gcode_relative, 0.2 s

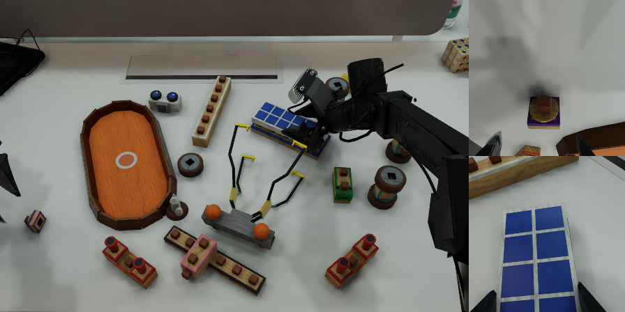R 588 -111 44, 42 68 -60, 85 -52 0, 58. L 383 411 68, -10 -37 -92, 98 -18 -3, 53. Camera -1 3 698, 61 1 -79, 0 -100 -2

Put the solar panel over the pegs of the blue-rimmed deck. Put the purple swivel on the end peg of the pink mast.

T1 G91 G1 X0.0 Y0.0 Z0.0 A0.0 B0.0 C0.0 S45.3
T2 G91 G1 X0.1 Y4.8 Z-1.1 A-3.4 B-0.7 C0.9 S53.4
